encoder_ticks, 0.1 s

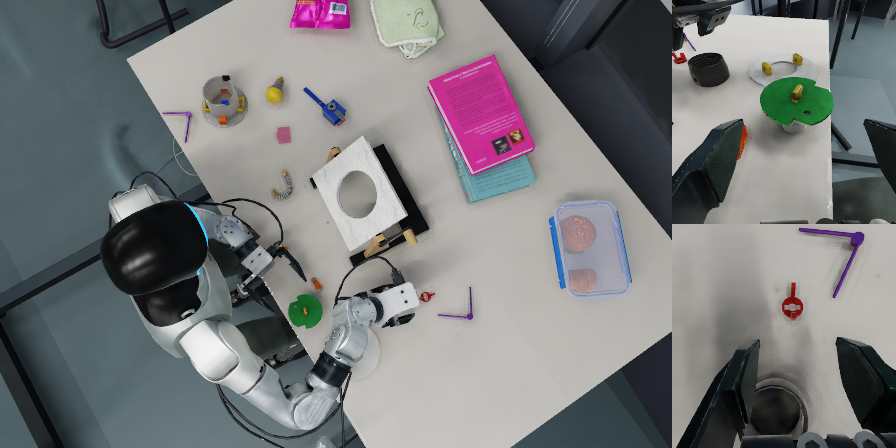R joints -29 -56 20 -11 94 38 -54, 344 -232 50, 69 -17 -71, -23 -97 0, 50. L joints -2 24 -42 -35 -3 25 -32, 145 -87 56, 20 -95 -25, -98 -20 0, 83. Camera 157 -260 1229, 12 20 -97, 85 -53 0
1714,1413,2270,1927,3113,2478,1431,50,2029,2327,1574,1644,2015,2334,1683,83

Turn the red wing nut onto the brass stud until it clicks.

1685,1439,2293,1995,3067,2475,1480,17,1994,2285,1552,1693,2027,2336,1689,83
